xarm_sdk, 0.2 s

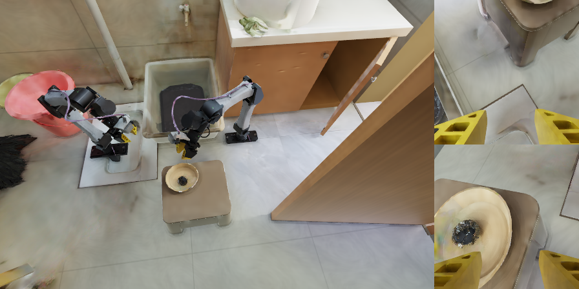R -226 -54 292, -48 60 -64, 87 41 -27, 46. L -129 165 326, -31 -56 -77, -87 49 0, 39. Camera -695 -140 1164, 50 -8 -86, -12 -99 2
right.set_servo_cartesian([-226.1, -53.6, 291.8, -156.9, -45.8, 98.0])
right.set_gripper_position(411)
left.set_servo_cartesian([-129.3, 164.9, 326.1, 180.0, -39.7, -119.4])
left.set_gripper_position(351)

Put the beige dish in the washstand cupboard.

right.set_servo_cartesian([-239.0, -47.0, 301.6, -155.9, -47.9, 99.3])
right.set_gripper_position(401)
left.set_servo_cartesian([-129.2, 165.1, 324.6, 180.0, -39.4, -119.4])
left.set_gripper_position(358)
